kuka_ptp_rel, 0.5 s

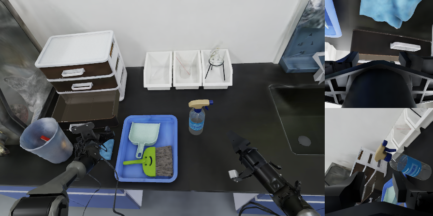R joints 7 70 -20 -34 -46 -91, 317 -170 232, 86 51 -7, 16 -39 -91, 44. L joints 5 90 -36 -43 -19 30, 388 379 114, 78 29 -55, -37 93 -3, 84. Camera -8 -4 852, 58 11 -81, 7 -99 -9

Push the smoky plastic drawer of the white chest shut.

R: GRIP(44.0)
L: PTP_REL {A1 3.40, A2 11.85, A3 -6.38, A4 0.80, A5 -7.84, A6 -6.15}
L: GRIP(84.8)
